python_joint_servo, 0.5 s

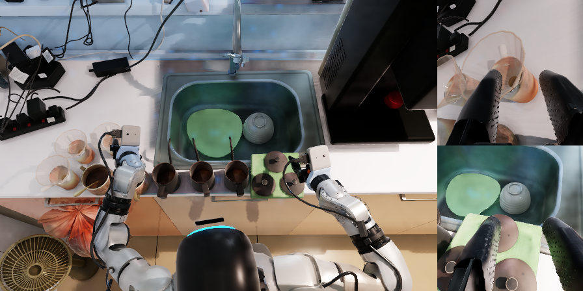R joints 23 -74 -29 -33 93 36 -17, 286 -252 153, 86 11 -49, 11 -99 -2, 39. L joints -53 49 -25 7 -52 65 35, 429 254 123, 81 34 -48, 7 -86 -50, 33. Camera 11 -5 862, 44 -4 -90, -14 -99 -3
right.servo_j([0.407, -1.294, -0.510, -0.575, 1.623, 0.624, -0.290])
right.gripper.move(0.039)
left.servo_j([-0.929, 0.854, -0.441, 0.116, -0.907, 1.140, 0.616])
left.gripper.move(0.033)

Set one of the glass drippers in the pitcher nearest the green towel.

right.servo_j([0.408, -1.295, -0.534, -0.579, 1.623, 0.628, -0.291])
left.servo_j([-0.931, 0.849, -0.441, 0.119, -0.900, 1.138, 0.615])
